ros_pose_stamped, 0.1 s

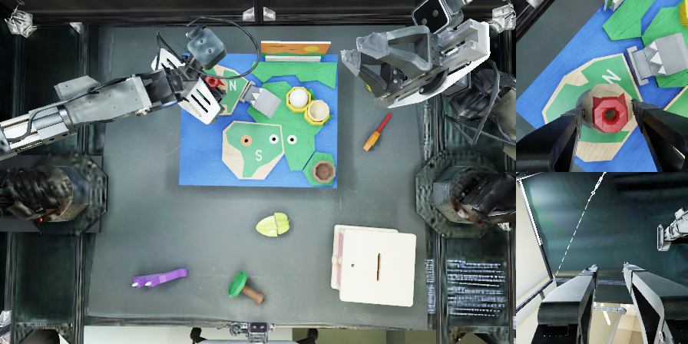R 162 -117 473, 18 92 34, -14 37 -92, 22. L 221 92 160, 35 -40 -85, -72 -69 3, 42. Camera 6 -14 861, 5 2 -100, 0 -100 -2
right_pose: {position: {x: 0.1622, y: -0.1170, z: 0.4725}, orientation: {x: -0.562, y: 0.116, z: 0.007, w: 0.819}}
right_gripper: {position: 0.0218}
left_pose: {position: {x: 0.2207, y: 0.0925, z: 0.1597}, orientation: {x: 0.885, y: -0.375, z: 0.248, w: 0.123}}
left_gripper: {position: 0.0421}

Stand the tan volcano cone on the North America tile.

right_pose: {position: {x: 0.1622, y: -0.1170, z: 0.4724}, orientation: {x: -0.562, y: 0.117, z: 0.007, w: 0.819}}
right_gripper: {position: 0.0214}
left_pose: {position: {x: 0.2259, y: 0.1014, z: 0.1369}, orientation: {x: 0.891, y: -0.370, z: 0.241, w: 0.108}}
left_gripper: {position: 0.0208}
